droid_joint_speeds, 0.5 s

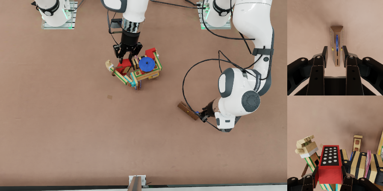R joints 72 17 -18 -108 -25 124 -134, 426 -53 221, 36 -22 -91, -33 88 -34, 45. L joints -23 41 14 -85 -21 116 -49, 660 333 109, -13 -14 -98, 73 -68 0, 30. Camera 885 16 1050, -32 2 -95, 1 100 2

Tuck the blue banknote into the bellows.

[0.00, 0.00, 0.00, 0.00, 0.00, 0.00, 0.00, 0.96, 0.00, 0.06, -0.03, -0.01, -0.01, 0.08, 0.00, 0.66]
